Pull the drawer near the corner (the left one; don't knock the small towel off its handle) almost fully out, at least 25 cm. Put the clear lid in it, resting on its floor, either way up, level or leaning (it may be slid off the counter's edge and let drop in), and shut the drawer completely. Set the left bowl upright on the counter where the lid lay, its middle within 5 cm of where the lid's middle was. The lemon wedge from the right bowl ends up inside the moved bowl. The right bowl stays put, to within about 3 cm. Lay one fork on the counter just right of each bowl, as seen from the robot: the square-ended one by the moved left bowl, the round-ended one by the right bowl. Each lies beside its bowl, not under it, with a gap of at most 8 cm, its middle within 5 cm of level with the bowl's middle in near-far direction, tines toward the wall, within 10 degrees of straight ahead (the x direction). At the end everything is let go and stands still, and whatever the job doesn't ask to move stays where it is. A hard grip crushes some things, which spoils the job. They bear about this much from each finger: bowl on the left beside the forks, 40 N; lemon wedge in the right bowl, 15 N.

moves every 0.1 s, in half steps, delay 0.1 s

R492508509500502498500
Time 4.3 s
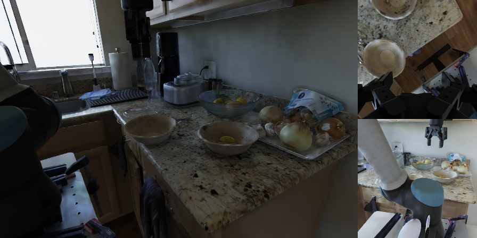C521 R478510382499600501492501400085

R482516517502506498500
R459538539505512497500
R444552556507518495500
R421574578510524492500
R410582588512528492500
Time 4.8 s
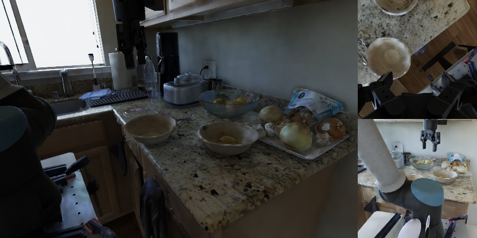C521 R469518391503600505482505402085

R401592594514530493500
R403590594512530492500
R403592592512530490500
R403592592512530490500
R401594592512530492500
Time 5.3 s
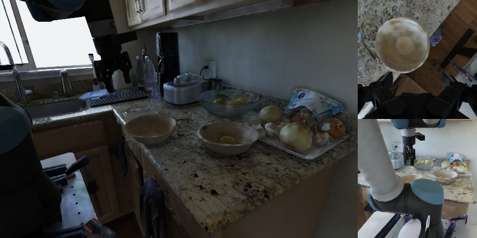C521 R448538413513598514460518410085

R401594592512530492500
R402594590510530492500
R402594588512530492500
R404594589510530492500
R404594589512530492500
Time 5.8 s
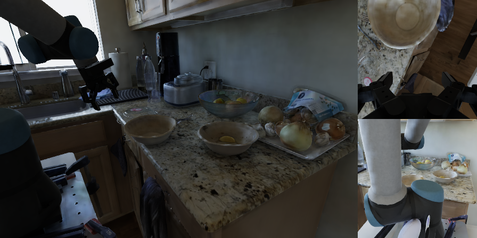C521 R427558434524595519442530424085

R404594589510530490500
R402592588512530490500
R406594589510532490500
R410596592512532490500
R423604595513534488500
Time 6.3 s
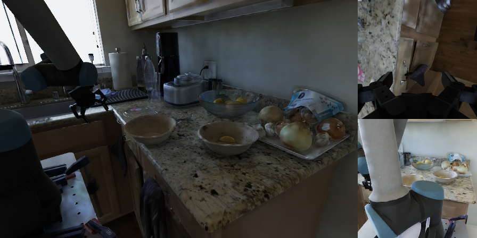C521 R404580458537591521427542446085

R434608595513532484500
R467618591511524476500
R492624588508514469500
R524618572505508466500
R537604561504508470500
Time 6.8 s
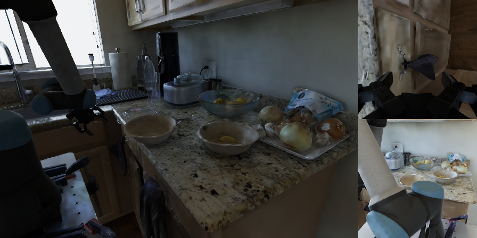C521 R399603477556580521429559461085

R533572537502506478500
R521550525501504486500
R509524506499500494500
R504512501
R501504496
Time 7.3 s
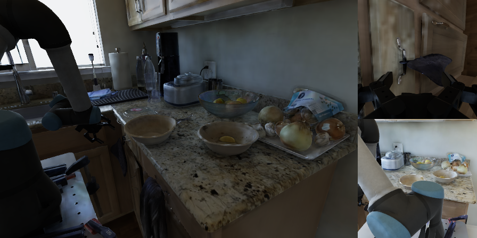C521 R404613483564574521435567464085

R501506496
R501506496
R501504496
R501502496
hold
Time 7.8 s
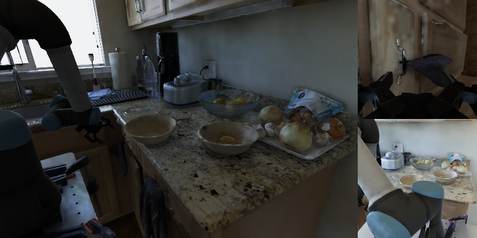C521 R404614482564574521435567463085

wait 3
R507510504
R514520509
R525534517
R530542521
R532542521
R529538518
R523530515
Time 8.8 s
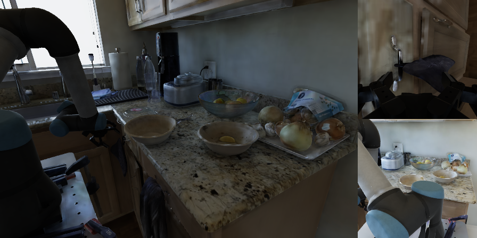C521 R411622486565574521435567463085

R520526512
R519522508
R519520506
R517518506
R515518505
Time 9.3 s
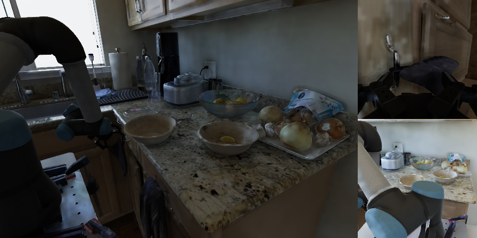C521 R415627487565574520435567463085

R509512504
R505506503
hold
hold
hold
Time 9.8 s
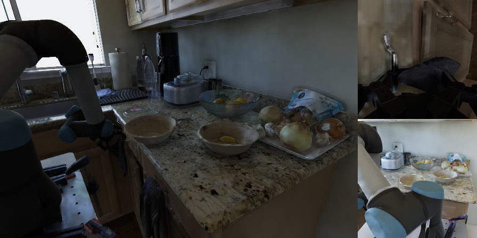C521 R416628488564574521435567463085

hold
R493500496
R487500493
R471500484497500504500
R460498477497500505500
R432496464494500511500
R416496454491500514500
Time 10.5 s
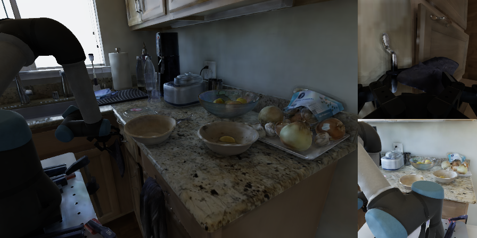C521 R410628484563576519433565463085

R394494441491500514500
R385494435493498513500
R377496432497498505500
R379496432
R381496435
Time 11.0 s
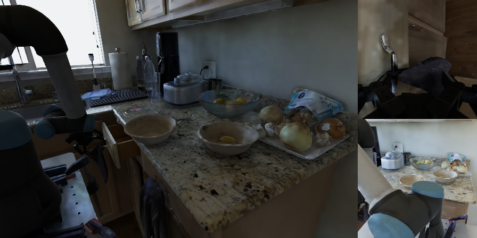C521 R384628469557581515429558460085

R381494435502498502500
R388494438505496503500
R392494441507494506500
R408494450507494506500
R417494456507494506500
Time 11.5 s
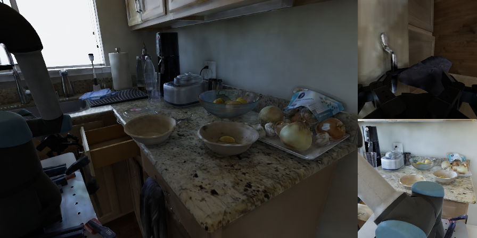C521 R361628456554582520429557460085

R435492466505496503500
R445492470505496503500
R463492480
R472494488
R485494495
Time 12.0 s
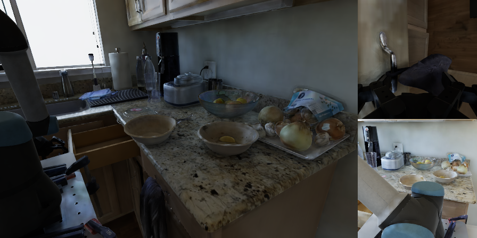C521 R353628451553582522429557460085

R490492498
R494494499
R494494501
R494494499
R494494499
R496496499
hold
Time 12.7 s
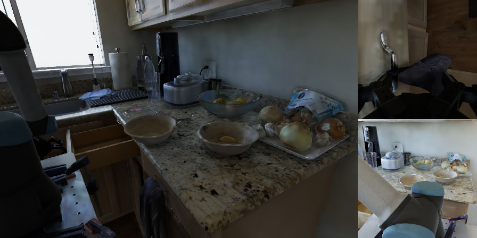C521 R352628451553582523429557460085

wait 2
R494486499
R489474494
R493444486504496503500
R501426478507494504500
R518390471515488507500
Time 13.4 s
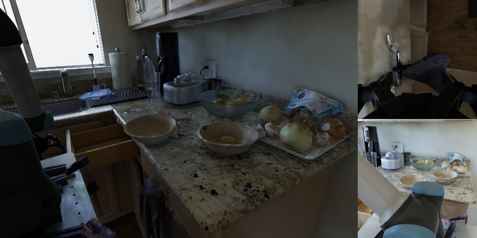C521 R350619449551582526429557460085

R529372467518486510500
R568372489508478512500
R595390513495474513500
R628420541483470513500
R637438551479470512500
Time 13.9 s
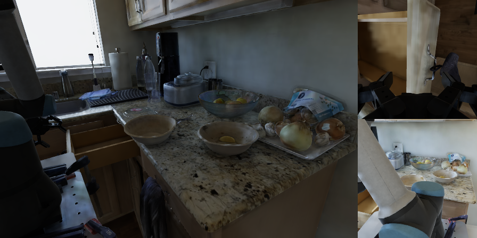C521 R365594448538586535431551449085

R645448560477472512500
R645448560477472512500
R645448558477472512500
R645448558477470512500
R645448560477470512500
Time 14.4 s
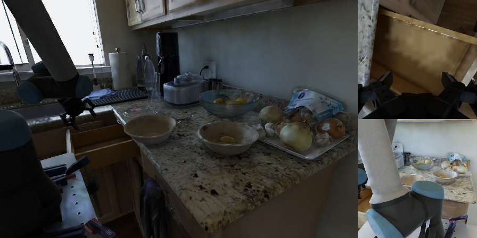C521 R397582461522594526442534426085

R645448560479470512500
R645448560479470512500
R645448558477470512500
R647446559477470512500
R645450558477472512500
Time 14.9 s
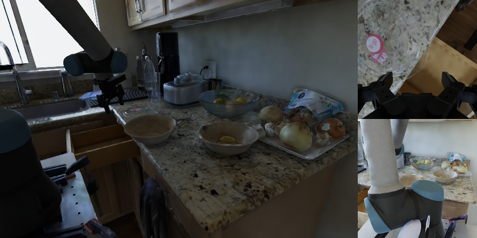C521 R429570475508599513460515410085

R632456552480474510500
R617464545480476508500
R584478529486484507500
R559488520491490506500
R527500508495496503500
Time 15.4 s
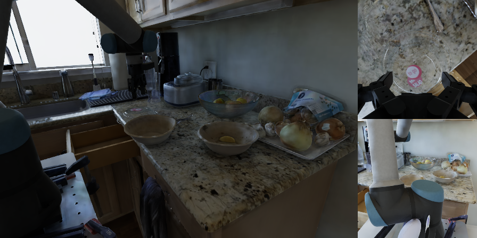C521 R451561484500600501474501403085

R516504503
R507510497
R504510499
R504508499
R504506499
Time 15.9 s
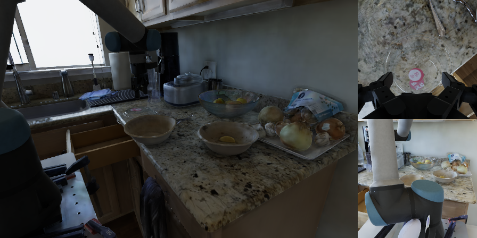C521 R453561485500600500476500403085

R504504499
hold
hold
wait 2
R513506497
R524512495
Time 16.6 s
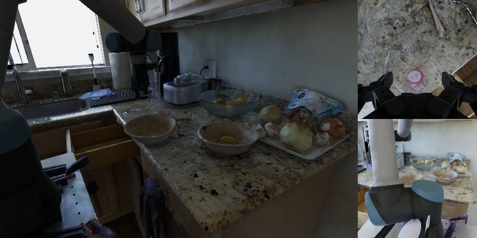C521 R453562485500600500475500403085

R556532487
R579546482500496500500
R582568480
R564576485
R533584490
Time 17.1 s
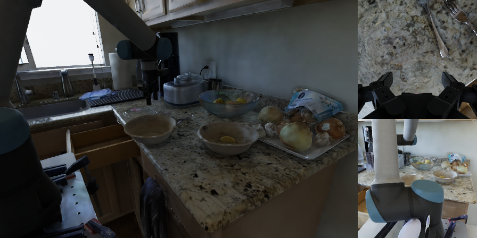C521 R469574482500600500477500403085

R513584495
R496566497
R492546498
R479520504
R466510507500498500500
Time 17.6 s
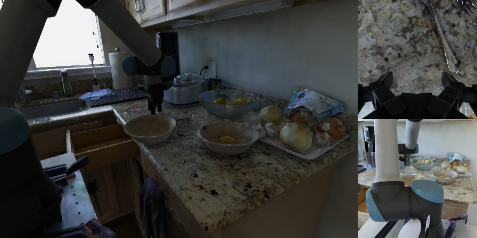C521 R468585482500600500477500403085

R450502516500490500500
R441502520500484500500
R435500528500476500500
R435500528500474500500
R441500527500470500500
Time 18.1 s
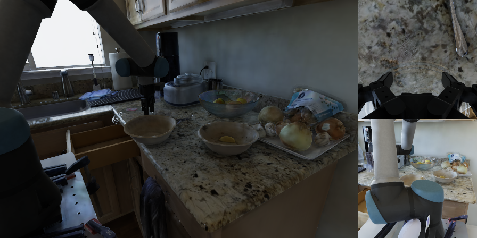C521 R458586486500600500489500401085

R448500524500472500500
R459500522500472500500
R461500519500472500500
R463500519498470500500
R463500519498468500500
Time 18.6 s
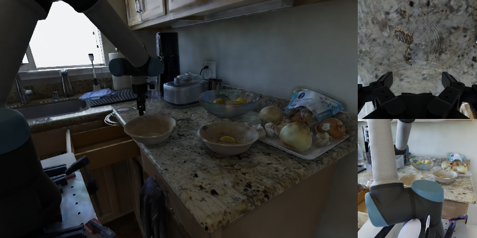C521 R449585491500600500511500401085

R467500522500466500500
R467500520500466502500
R470500518500466502500
R468500518500466500500
R467500514500466500500
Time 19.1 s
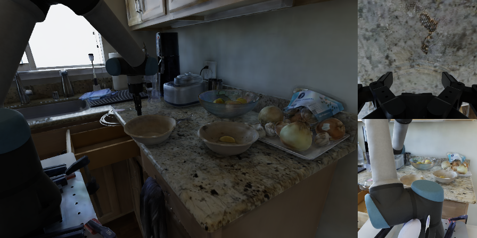C521 R442585495500600500539500408085

R463500509500468500500
R454500495500480500500
R446500483500490500500
R438498473
R439496471
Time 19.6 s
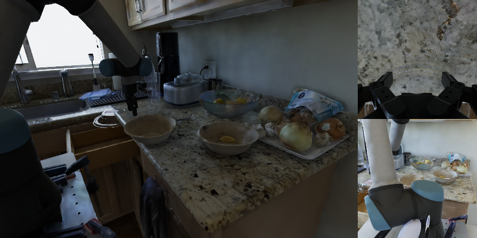C521 R432586492500600499549499413085

R435494468
R437492469
R437492469
R437492469
R444492472
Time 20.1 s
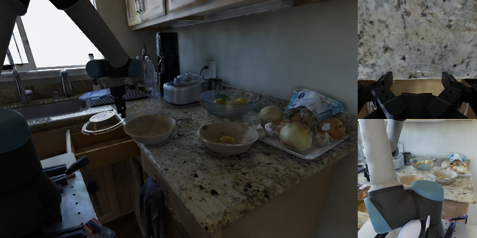C521 R419586485500600499549499413085

R453492478
R474494488
R487494495
R496492499
R496492501
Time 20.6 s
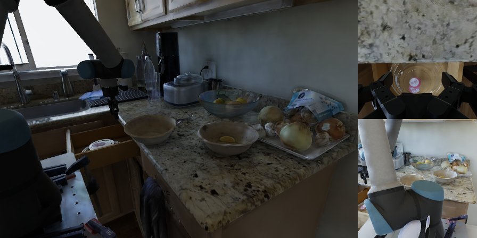C521 R415586483500600499549499413085

R496492501
R496496499
hold
hold
hold
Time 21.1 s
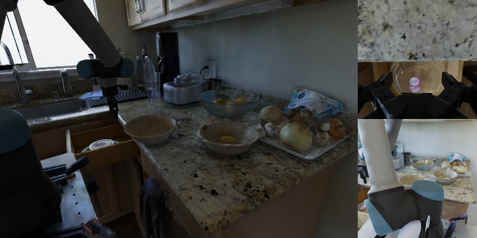C521 R414586483500600500549500413085

hold
R489494494500500500460
R479488485500500500460
R446476464500500500460
R423466447500500500460
R390470428503498496460
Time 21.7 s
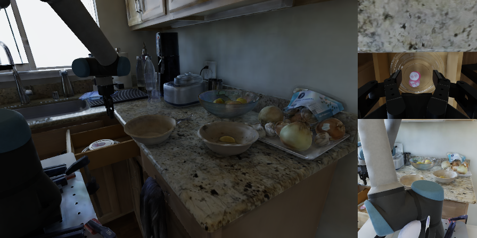C521 R406582478500600500549500413045

R375482421506494491460
R362502416512488482466
R364512419517484477481
R366522419517484475494
R365524421517484475500
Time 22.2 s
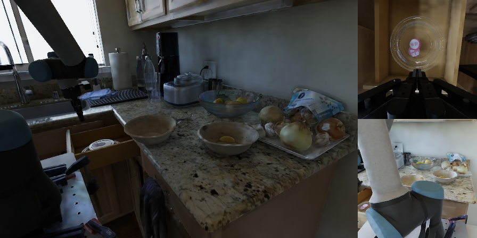C521 R377582460513599510557501418001

R385540433515486475500
R403556445515486477500
R439578469512492480499
R460588484511496484499
R486598499511500486499
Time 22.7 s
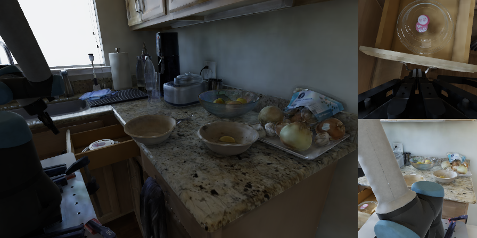C521 R356595450528593524564501423001

R493600503509500487499
R499582504506500489499
R500562502504500493499
R500530500
R502516498
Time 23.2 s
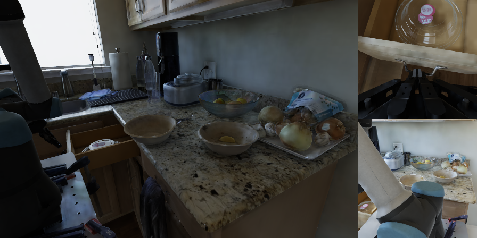C521 R356609451533590528564501423001

R502506498
R502506500
R502504500
R502504500
R502504498
R500504498
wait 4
R505500503
R511500506
R516500510
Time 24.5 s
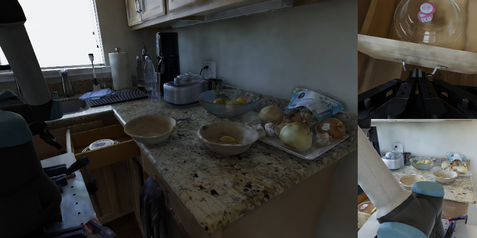C521 R356609451534590528564500423001

R518502510
R519502508
R519502508
R528502514503504495499
R536502522506508491499
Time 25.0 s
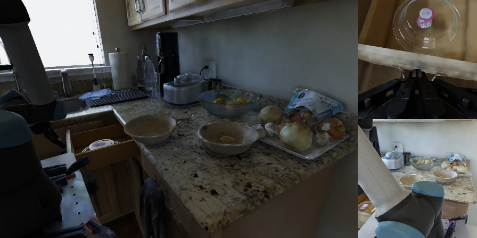C521 R361610454536589529563500422001

R554502536510512484499
R566502544510516482499
R586504559515520475499
R597504565518522473499
R604504570519522469499
